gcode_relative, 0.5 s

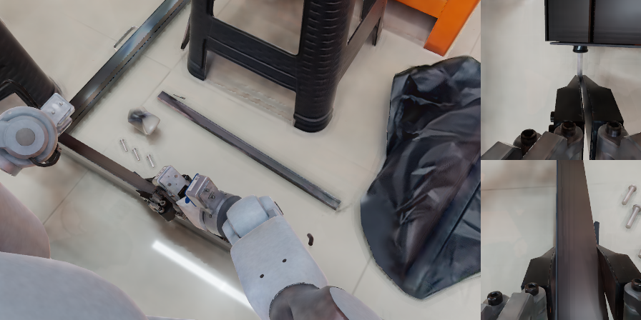R 273 85 46, -10 86 -50, 99 12 0, 28. L 208 322 42, 12 49 -86, 9 -87 -48, 3. Camera 83 -309 951, 35 27 -89, 61 -79 0

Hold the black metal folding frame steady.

T1 G91 G1 X0.0 Y0.0 Z0.0 A0.0 B0.0 C0.0 S0.0
T2 G91 G1 X2.7 Y-0.9 Z2.7 A-3.4 B4.6 C2.2 S0.0
